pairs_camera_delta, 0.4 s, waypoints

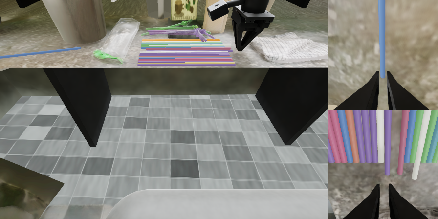R 218 -183 465, 0 69 72, -2 -72 69, 11. L -493 -142 429, -7 50 86, 27 84 -47, 10. Base. Camera 225, 0 -70 -72

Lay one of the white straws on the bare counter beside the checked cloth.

R: position x=-5 y=+2 z=+2 rotation rx=+0.0 ry=+0.1 rz=+0.0 grip=-1 | L: position x=+17 y=-10 z=-19 rotation rx=-0.3 ry=+0.1 rz=+0.8 grip=+2
